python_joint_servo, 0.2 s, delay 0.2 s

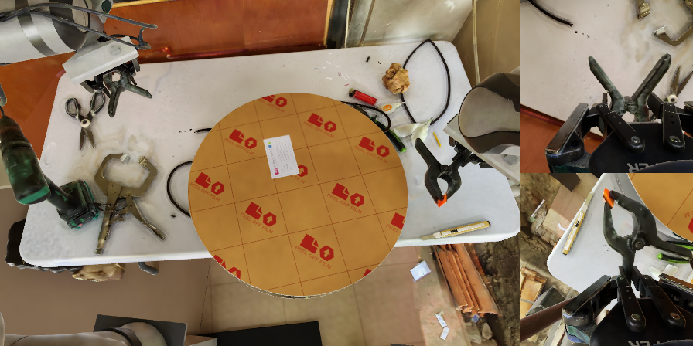R joints -10 -6 6 -149 0 143 38, 434 -337 138, 0 -1 -100, 67 74 0, 16. L joints 7 18 6 -117 -4 136 -20, 581 433 133, 1 -1 -100, -58 82 -1, 63. Camera 93 21 763, 41 8 -91, 9 -100 -5
right.servo_j([-0.171, -0.106, 0.103, -2.595, -0.004, 2.499, 0.668])
right.gripper.move(0.016)
left.servo_j([0.115, 0.317, 0.112, -2.041, -0.070, 2.370, -0.347])
left.gripper.move(0.063)

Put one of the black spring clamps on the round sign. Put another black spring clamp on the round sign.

right.servo_j([-0.187, -0.140, 0.112, -2.610, 0.012, 2.480, 0.635])
right.gripper.move(0.000)
left.servo_j([0.092, 0.303, 0.132, -2.047, -0.058, 2.354, -0.368])
left.gripper.move(0.023)
